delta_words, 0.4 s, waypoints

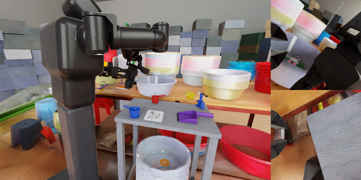R -50 261 981, -21 97 15, -57 0 -82, 24. L -47 178 1085, 97 13 21, 1 83 -56, 22. Camera 360, 0 28 96, 100 0 0

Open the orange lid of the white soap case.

R right 0 tipaway 0 close 24 L left 108 down 33 near 93 tipaway 24 cw 10 tipright 4 close 1
